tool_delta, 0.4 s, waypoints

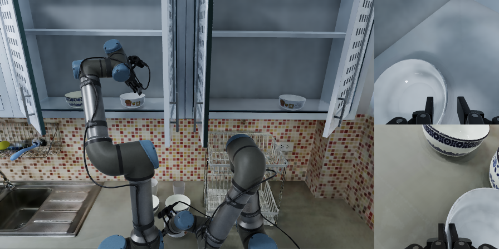R -102 1000 1040, -32 73 61, 75 -20 63, 7. L -261 339 1329, 22 79 58, 77 23 -60, 31. Camera 1057, 0 37 93, 100 0 0

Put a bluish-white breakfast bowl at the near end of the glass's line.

R506502489500500500524 L500500500500500500499
